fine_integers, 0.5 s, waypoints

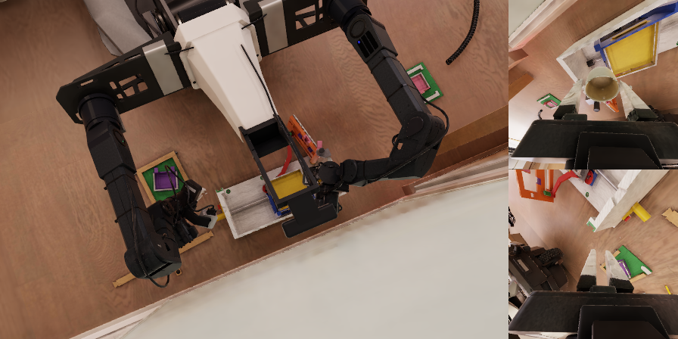R 154 -206 201, -16 51 -85, 50 -70 -51, 14. L 266 119 225, -1 2 -100, -50 -87 -1, 57. Camera 328 -115 1494, -13 6 -99, 42 91 0
15371,-20581,20079,-24763,-7288,94,1373,26599,11939,22477,-30224,8111,230,5657

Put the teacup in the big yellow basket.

14215,-23147,17992,-25770,-5609,1489,1820,24988,6513,19671,-30478,7749,141,4234
